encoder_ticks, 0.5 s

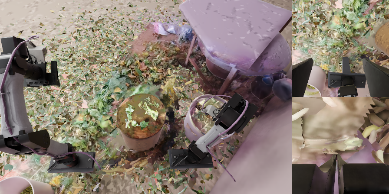R joints -46 105 44 -15 0 -102, 202 -569 240, 16 -17 -97, 81 -54 23, 2. L joints 12 85 111 -87 5 9, 274 360 602, 50 2 -87, 2 -100 -1, 87. Camera -162 -48 1218, 50 -3 -86, -3 -100 2
1527,3247,2552,1877,2046,888,2,2187,3013,3309,1060,2103,2156,87

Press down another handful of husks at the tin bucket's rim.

1564,3143,2720,1659,1981,1025,2,2187,3013,3309,1060,2103,2156,87
